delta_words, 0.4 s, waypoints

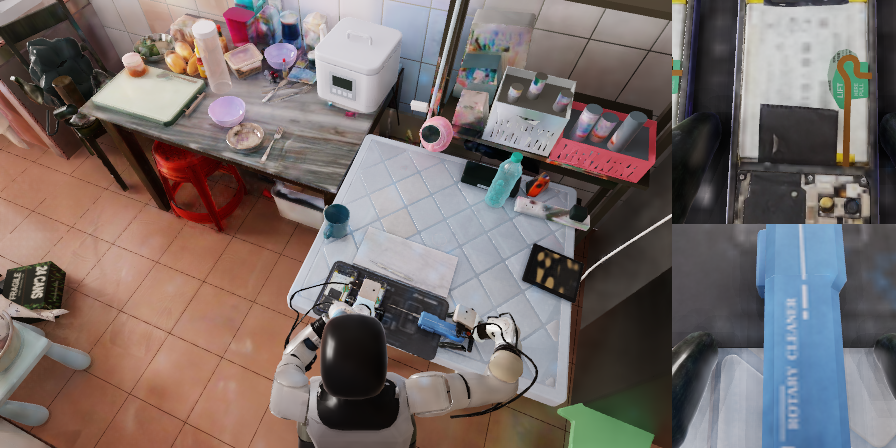R 288 1123 383, -70 67 26, 38 4 92, 81. L 66 1124 462, 20 81 55, 93 3 -38, 82. Camera 1158, -2 83 55, 100 2 0

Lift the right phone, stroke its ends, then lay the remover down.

R right 2 up 20 away 1 tipaway 0 open 1 L right 1 up 15 near 1 tipaway 0 open 1
